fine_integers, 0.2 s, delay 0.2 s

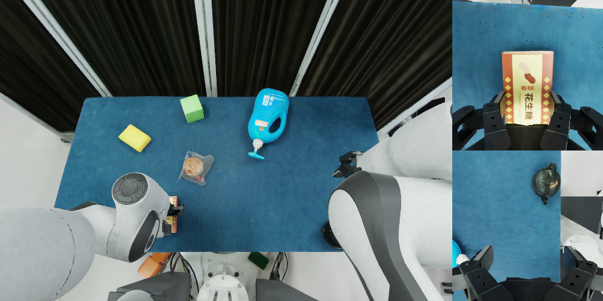R 330 -248 301, 0 1 -100, -100 -2 0, 85. L 295 199 33, -1 0 -100, -13 99 0, 51. Camera 193 1 835, 39 3 -92, 7 -100 0
33014,-24804,30135,-22389,21980,61,8495,29509,19922,3324,2061,-31285,-9,5076

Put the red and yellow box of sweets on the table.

33011,-24805,30132,-22390,21981,62,8494,30589,20493,2520,2072,-31363,-35,1055
